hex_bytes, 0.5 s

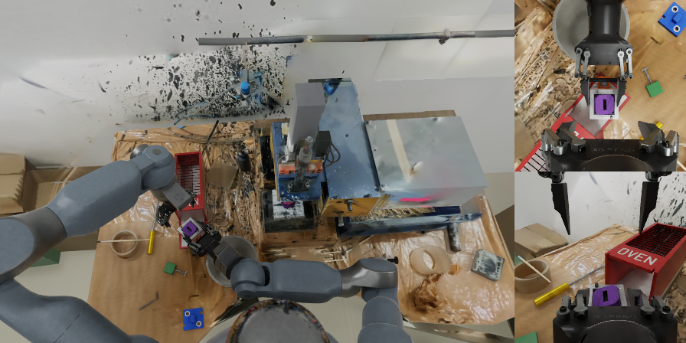R -211 1085 368, -65 43 63, 70 1 72, 54. L -228 1001 378, 2 100 -3, -70 -1 -72, 88. Camera 1187, 0 88 47, 100 -1 0

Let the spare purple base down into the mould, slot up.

91680478E7FF80D8017A1800800800800800800262
